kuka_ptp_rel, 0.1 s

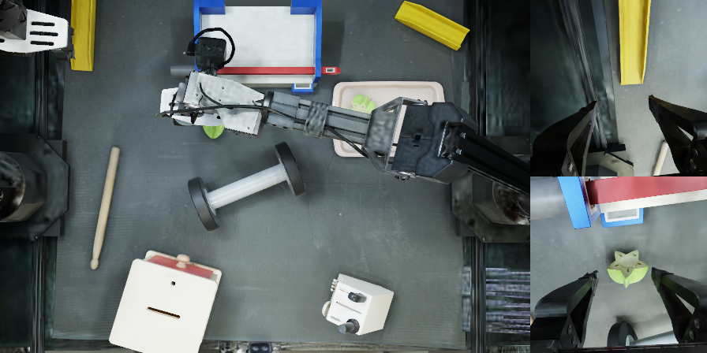R joints -15 51 -45 1 81 81, 129 93 39, 1 2 -100, -8 -100 -2, 60. L joints 67 -13 43 4 55 -23, 240 377 87, 9 0 -100, -5 -100 -1, 61. Camera -1 1 854, 3 -1 -100, 1 -100 1

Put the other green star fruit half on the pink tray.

R: PTP_REL {A1 -0.06, A2 -0.26, A3 0.40, A4 0.00, A5 -0.15, A6 -0.06}
R: GRIP(61.0)
